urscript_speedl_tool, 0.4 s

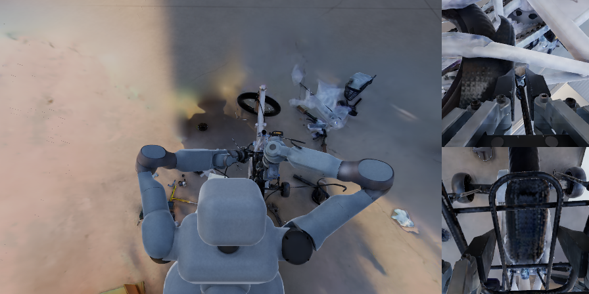R 238 1154 544, 2 99 17, -100 1 6, 60. L 202 1235 699, 66 60 45, 5 -64 77, 11. Camera 1565, 1 86 51, 100 -1 0

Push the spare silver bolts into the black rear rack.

speedl(in_tool([0.000, 0.000, 0.000, 0.00, 0.00, 0.00]), a=5) # right
rq_move(206) # right
speedl(in_tool([-0.004, 0.001, 0.005, -0.01, 0.00, 0.01]), a=5) # left
rq_move(190) # left
